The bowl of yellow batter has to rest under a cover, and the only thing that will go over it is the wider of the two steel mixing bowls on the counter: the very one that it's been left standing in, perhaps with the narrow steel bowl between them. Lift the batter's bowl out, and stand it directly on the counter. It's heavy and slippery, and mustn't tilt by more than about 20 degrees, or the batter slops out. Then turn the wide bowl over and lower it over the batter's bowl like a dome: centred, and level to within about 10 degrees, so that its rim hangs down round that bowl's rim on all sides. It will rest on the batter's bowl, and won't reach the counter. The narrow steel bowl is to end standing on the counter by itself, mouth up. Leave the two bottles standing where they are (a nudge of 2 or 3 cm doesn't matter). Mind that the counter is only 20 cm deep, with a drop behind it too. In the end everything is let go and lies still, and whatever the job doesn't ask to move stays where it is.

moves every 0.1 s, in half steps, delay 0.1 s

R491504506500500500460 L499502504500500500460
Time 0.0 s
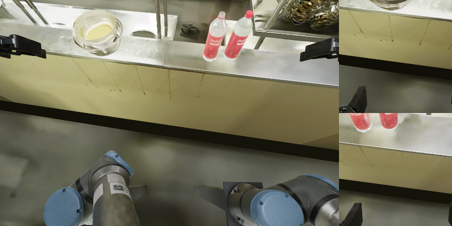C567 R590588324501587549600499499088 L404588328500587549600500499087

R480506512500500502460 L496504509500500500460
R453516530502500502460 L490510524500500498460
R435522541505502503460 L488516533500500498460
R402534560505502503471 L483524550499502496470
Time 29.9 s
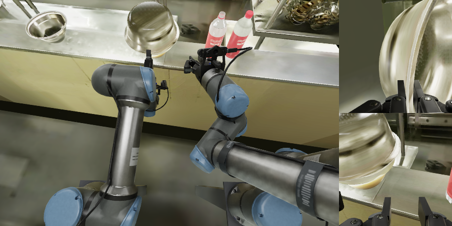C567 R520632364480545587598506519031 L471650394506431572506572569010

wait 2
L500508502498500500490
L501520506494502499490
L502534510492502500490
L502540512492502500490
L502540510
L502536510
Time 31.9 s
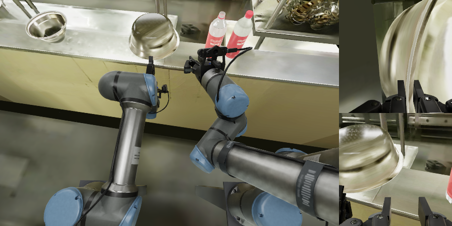C567 R520632364480545587598506519031 L472665398507434575506575565010

L500502500500500500515
L500498500500500500506
hold
hold
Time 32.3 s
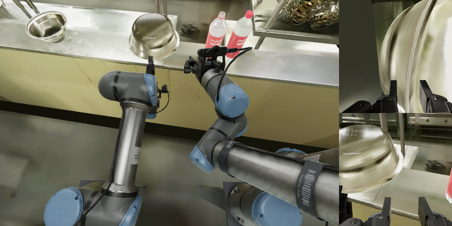C567 R520632364480545587598506519031 L472666398507435575506576565025

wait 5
L498508492
L499516482
L495532466
L496542456
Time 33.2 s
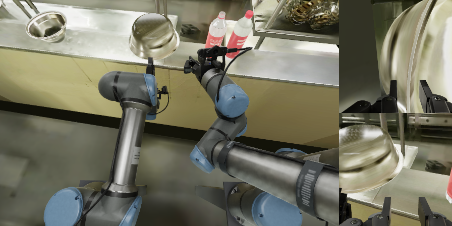C567 R520632364480545587598506519031 L472667396507435575506576565025

L495542444
L496534438
L495522422
L493512412
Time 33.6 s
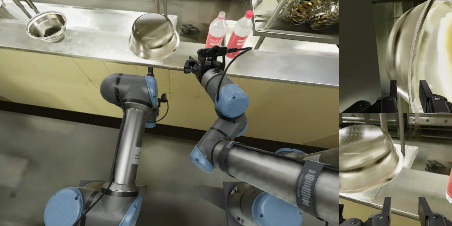C567 R520632364480545587598506519031 L471673386507435575506576565025

L494506428
L497500452
L498500480
L500500490
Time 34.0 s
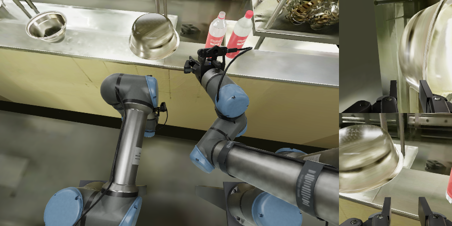C567 R520632364480545587598506519031 L470674374507435576506576565025

hold
hold
hold
hold
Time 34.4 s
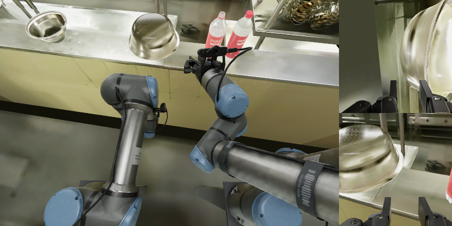C567 R520632364480545587598506519031 L470674374507435576506576565025

hold
hold
hold
hold
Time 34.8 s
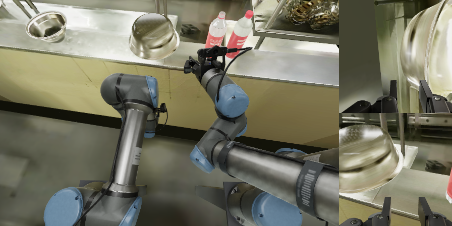C567 R520632364480545587598506519031 L470674374507435576506576565025

hold
hold
hold
hold
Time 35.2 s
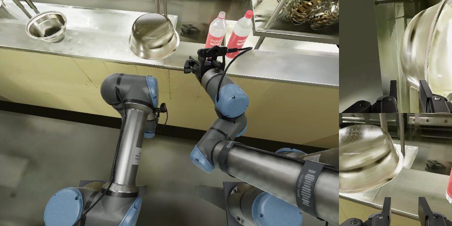C567 R520632364480545587598506519031 L470674374507435576506576565025

done
